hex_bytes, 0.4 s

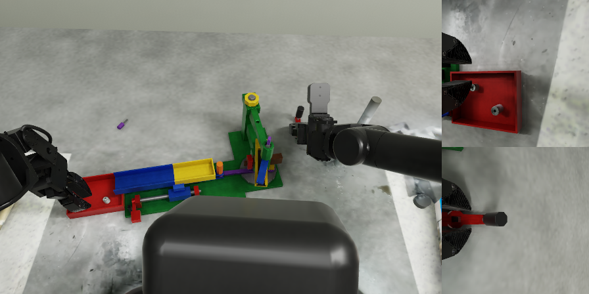R 235 811 657, 0 71 71, 100 0 0, 24. L -325 748 387, 26 97 5, -17 0 99, 23. Camera 833, 0 81 59, 100 0 0

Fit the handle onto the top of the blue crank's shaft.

9408146BE7FF7E0800E1D800800800800800800C67
